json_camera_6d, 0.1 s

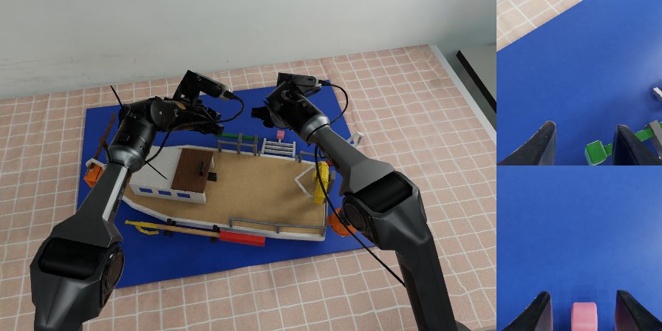R 84 -110 901, 7 6 100, 99 13 -8, 35. L -88 -113 816, 39 -12 91, 84 47 -29, 32. Camera 779, 0 -54 -84
{"right": {"position": [0.084, -0.110, 0.901], "rotation": [0.130, -0.990, 0.052, 0.989, 0.126, -0.078], "gripper": 0.035}, "left": {"position": [-0.088, -0.113, 0.816], "rotation": [0.392, -0.876, -0.282, 0.835, 0.467, -0.290], "gripper": 0.032}}

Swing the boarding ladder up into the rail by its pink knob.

{"right": {"position": [0.084, -0.110, 0.901], "rotation": [0.130, -0.990, 0.052, 0.989, 0.126, -0.077], "gripper": 0.036}, "left": {"position": [-0.089, -0.112, 0.817], "rotation": [0.394, -0.875, -0.281, 0.833, 0.469, -0.293], "gripper": 0.031}}
